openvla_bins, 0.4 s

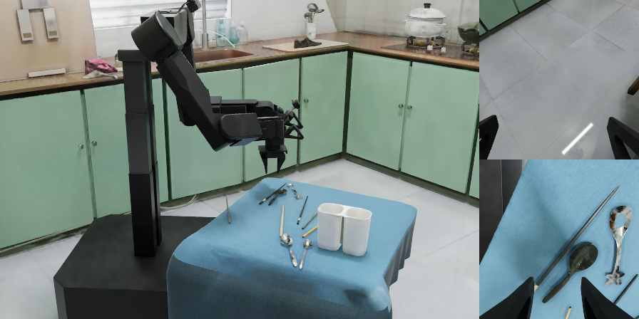R 123 41 2124, 0 94 35, 100 -3 9, 41. L 253 -116 2350, 83 51 22, -6 48 -88, 99. Base. Camera 856, 0 -94 -34

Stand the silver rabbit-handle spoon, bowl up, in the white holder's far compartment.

128 128 128 128 128 128 104 128 128 128 128 128 128 252 144 128 133
